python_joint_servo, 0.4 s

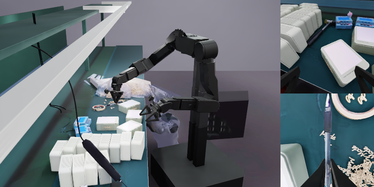R joints -38 36 52 -73 -58 -8 70, 484 -251 41, 13 15 -98, 30 -95 -10, 9. L joints -5 -6 1 104 4 1 -33, 435 241 120, 92 3 -40, 2 -100 -3, 99. Camera 984 1690 840, -32 -88 -34, -94 34 0
right.servo_j([-0.659, 0.622, 0.906, -1.283, -1.019, -0.145, 1.221])
right.gripper.move(0.009)
left.servo_j([-0.092, -0.097, 0.025, 1.824, 0.070, 0.009, -0.569])
left.gripper.move(0.099)

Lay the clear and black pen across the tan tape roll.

right.servo_j([-0.793, 0.514, 0.924, -1.045, -0.976, -0.113, 1.216])
right.gripper.move(0.000)
left.servo_j([-0.093, -0.095, 0.023, 1.818, 0.067, 0.010, -0.563])
